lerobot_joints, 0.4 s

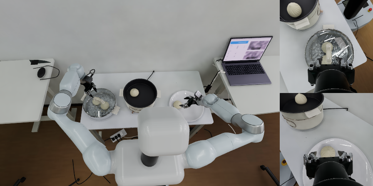R joints 34 18 -101 85 64 -10 -30, 505 -359 115, 38 44 -81, 76 -65 1, 83. L joints -43 -50 105 -51 -34 -27 72, 576 381 210, -8 -16 -98, -90 44 0, 51. Camera -109 46 1375, 50 -3 -87, -6 -100 0
{"right_j1.pos": 34.1, "right_j2.pos": 17.9, "right_j3.pos": -100.5, "right_j4.pos": 85.2, "right_j5.pos": 64.3, "right_j6.pos": -9.5, "right_j7.pos": -30.1, "right_grip.pos": 99, "left_j1.pos": -42.7, "left_j2.pos": -50.0, "left_j3.pos": 104.5, "left_j4.pos": -51.5, "left_j5.pos": -34.1, "left_j6.pos": -27.4, "left_j7.pos": 72.0, "left_grip.pos": 61}

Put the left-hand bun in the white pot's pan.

{"right_j1.pos": 28.6, "right_j2.pos": 21.8, "right_j3.pos": -100.6, "right_j4.pos": 79.3, "right_j5.pos": 65.6, "right_j6.pos": -5.0, "right_j7.pos": -30.3, "right_grip.pos": 100, "left_j1.pos": -42.7, "left_j2.pos": -50.0, "left_j3.pos": 104.5, "left_j4.pos": -51.5, "left_j5.pos": -34.1, "left_j6.pos": -27.4, "left_j7.pos": 72.0, "left_grip.pos": 60}
